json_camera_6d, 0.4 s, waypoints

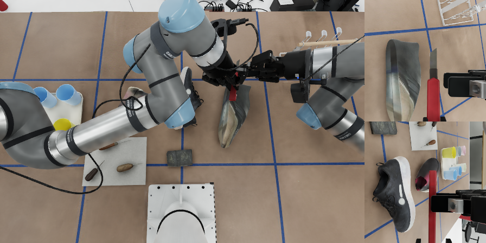R 194 -156 612, -81 -4 58, -54 -31 -78, 34. L 156 -109 608, 53 31 79, 82 4 -57, 19. Camera 859, 1 -27 -96
{"right": {"position": [0.194, -0.156, 0.612], "rotation": [-0.214, 0.949, -0.232, -0.543, -0.313, -0.779], "gripper": 0.034}, "left": {"position": [0.156, -0.109, 0.608], "rotation": [0.205, -0.950, 0.234, 0.821, 0.037, -0.569], "gripper": 0.019}}

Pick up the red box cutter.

{"right": {"position": [0.173, -0.156, 0.629], "rotation": [-0.220, 0.948, -0.230, -0.557, -0.316, -0.768], "gripper": 0.000}, "left": {"position": [0.156, -0.109, 0.607], "rotation": [0.205, -0.950, 0.234, 0.821, 0.037, -0.569], "gripper": 0.000}}
